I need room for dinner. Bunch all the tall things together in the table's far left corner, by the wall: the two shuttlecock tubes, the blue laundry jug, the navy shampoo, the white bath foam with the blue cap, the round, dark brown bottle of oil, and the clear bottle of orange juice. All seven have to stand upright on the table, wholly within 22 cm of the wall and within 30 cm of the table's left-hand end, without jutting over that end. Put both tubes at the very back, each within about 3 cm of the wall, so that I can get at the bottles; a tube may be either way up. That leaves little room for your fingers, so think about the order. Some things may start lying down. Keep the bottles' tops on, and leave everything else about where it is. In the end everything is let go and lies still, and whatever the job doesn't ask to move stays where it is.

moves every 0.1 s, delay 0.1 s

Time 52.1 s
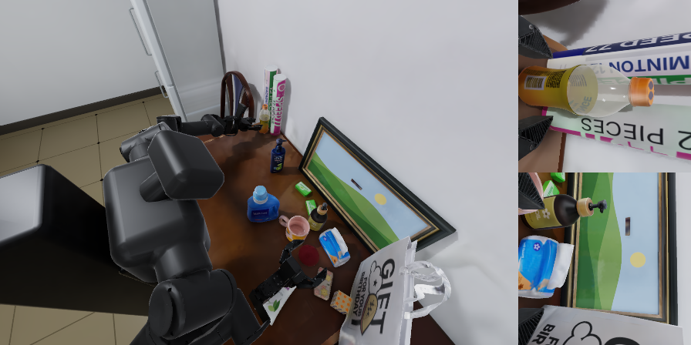C553 R556690301579528555557501418108e431663222 L504714508573541555560500420071e402652418

L496500466501503500500
L500500467501503499500
L503502466500503499522
L504502467500503499522
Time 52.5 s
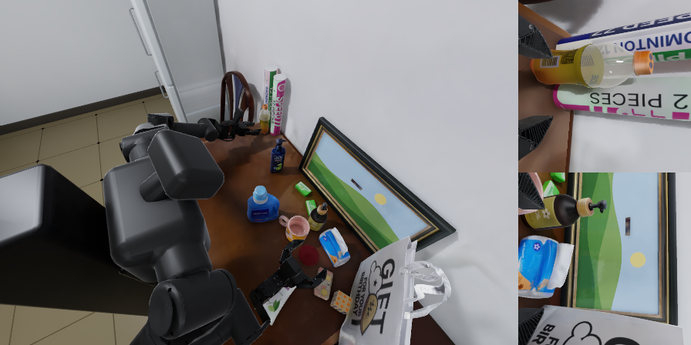C553 R556690301579528555557501418108e431663222 L503713496575539553557501418073e393649417

L506501467500504499517e489503493
L506502468501504499506e490505492
L505501468501503498500
L505502467500503498500
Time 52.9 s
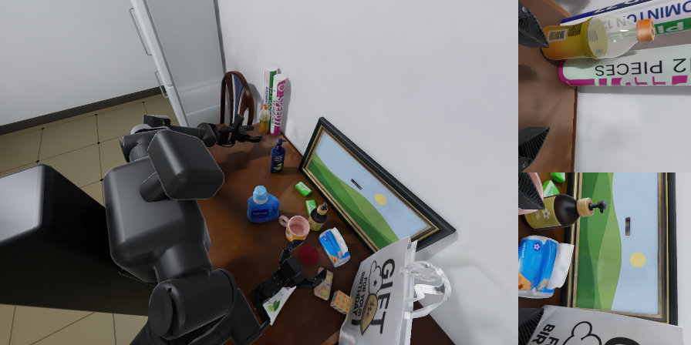C553 R556690301579528555557501418108e431663222 L505713483578537550553501415092e389649415

L505501467500504498500
L504500467501505498500
L503500466501505498500
L502500466500505499500
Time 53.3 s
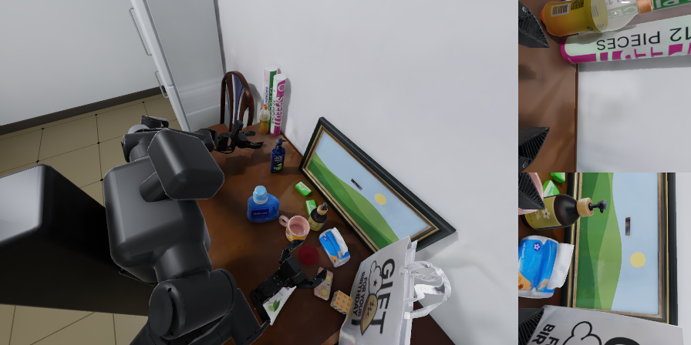C553 R556690301579528555557501418108e431663222 L507712472582534546549500413092e386649414

L501499467500505499500
L501498467501506498500
L500499467501506498500
L500499467500506498500
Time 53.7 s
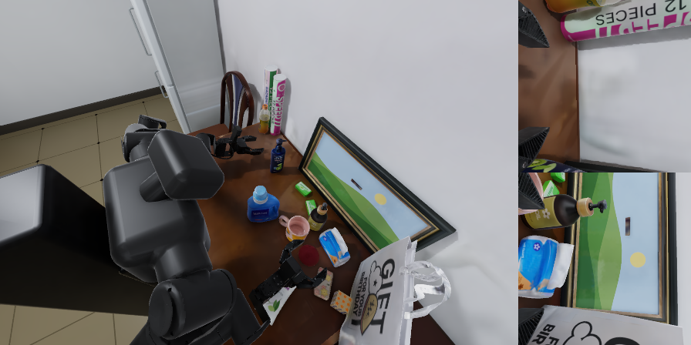C553 R556690301579528555557501418108e431663222 L508711458586531540542500409092e383648413

L501497467500506499500
L502497467500506500500
L504496467500506501500e494497498
L505496468500506501500e495497499
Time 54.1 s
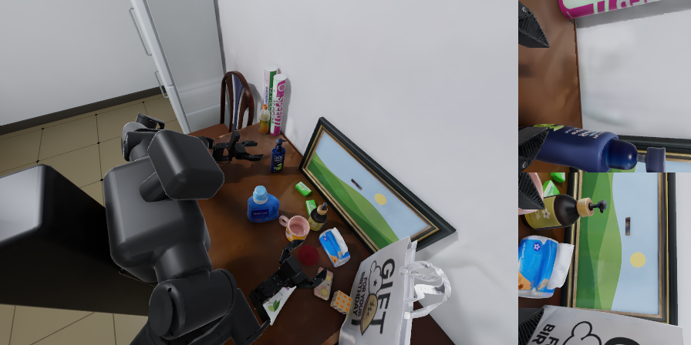C553 R556690301579528555557501418108e431663222 L509710445590530533534500406092e381646412

L503496481500504501500
L504497484499504502500
L504497482499504502500
L505495481500504502500
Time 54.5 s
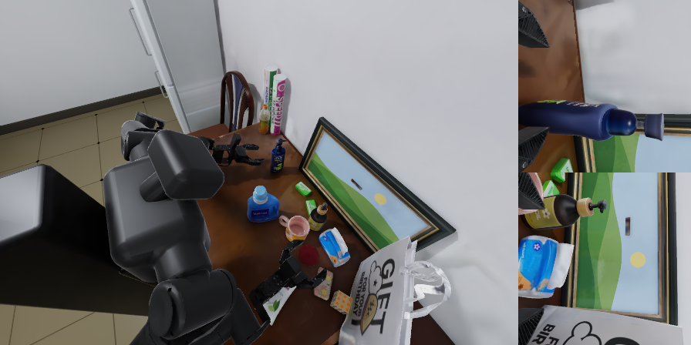C553 R556690301579528555557501418108e431663222 L510709437591532527528500404092e380644413

L503498488
L503498490499502501500
L503499490499502501500
L504497490500503501500
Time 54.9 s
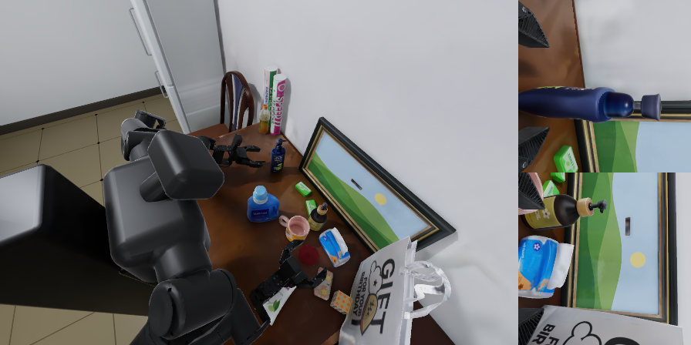C553 R556690301579528555557501418108e431663222 L511708432591534524525500403092e380642414

L503497492500502502500
L503497493500502501500
L504497492499502501500e500500500
L504498492
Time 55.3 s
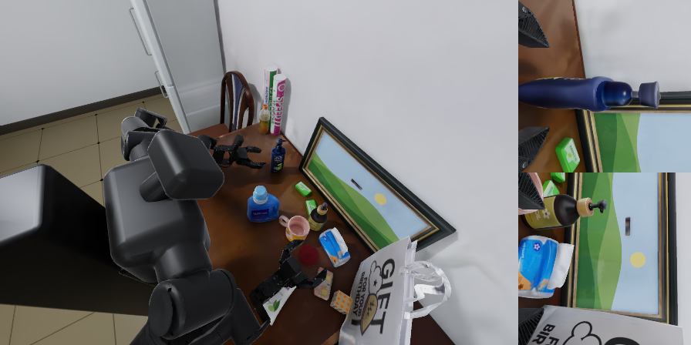C553 R556690301579528555557501418108e431663222 L512707429591536521523501403092e381641415

L503497495
L501499498
hold
hold
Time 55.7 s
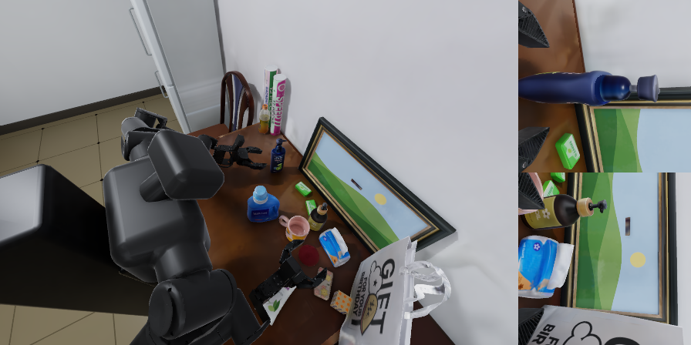C553 R556690301579528555557501418108e431663222 L513707427591537520521500402092e381642415

hold
L509504501
L519508503
L524509506
L526508507
L525508507
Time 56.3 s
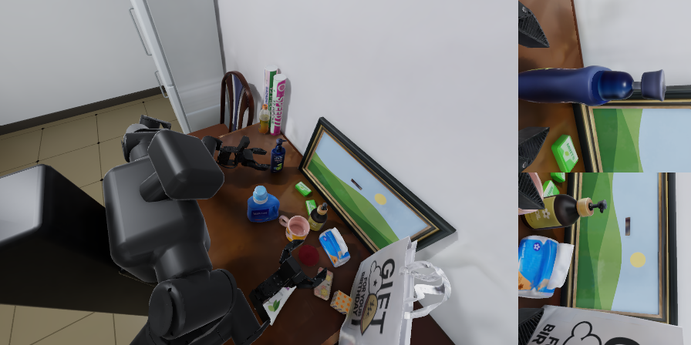C553 R556690301579528555557501418108e431663222 L520710428591537520521500402092e385649412

L524508507
L521507507
L519506506
L514505505500501500482
